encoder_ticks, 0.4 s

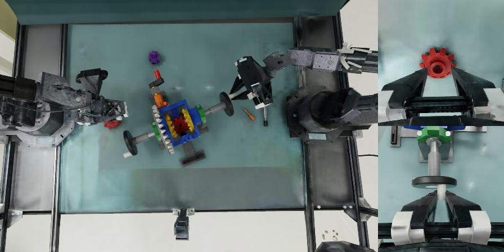R joints -27 -19 52 46 39 -81, 47 -166 122, -22 56 -80, 93 37 0, 12. L joints -1 -9 54 2 45 -102, -4 247 36, 0 1 -100, 17 -99 -1, 40. Camera -161 -10 797, 16 -2 -99, -2 -100 2
1741,1831,2643,2569,2495,1131,12,2033,1945,2666,2067,2559,882,40

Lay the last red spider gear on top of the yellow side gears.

1741,1831,2643,2569,2495,1131,10,2029,1939,2673,2067,2560,886,41
